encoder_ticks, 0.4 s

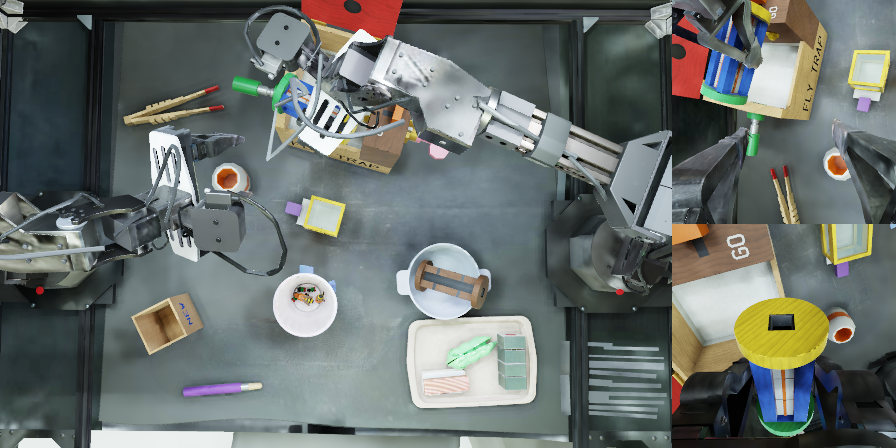R joints -23 18 -23 4 74 8, 187 22 229, 8 34 -94, -87 48 9, 38. L joints 1 -24 29 34 51 -5, 100 121 269, 44 -58 -69, -86 -3 -51, 63. Camera -8 -1 910, 6 0 -100, 1 -100 0
1786,2252,1788,2089,2887,2136,38,2057,1771,2377,2435,2626,1988,63

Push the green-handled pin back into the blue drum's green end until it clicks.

1741,2208,1881,2099,2781,1935,20,2279,1697,2515,2098,2371,2325,64
